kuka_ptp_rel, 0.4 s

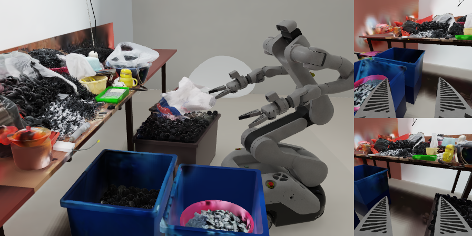R joints -128 3 8 -164 5 -16 6, 345 -255 11, 94 1 -34, 1 -100 1, 119. L joints 127 -4 -9 -164 -5 17 -7, 345 261 10, 94 0 -35, -1 -100 -2, 119. Base. Camera 1083 1835 651, -22 -91 -34, -97 23 0

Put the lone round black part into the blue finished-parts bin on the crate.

SET_base({forward 17.3, left 9.4, turn_left -2.17})
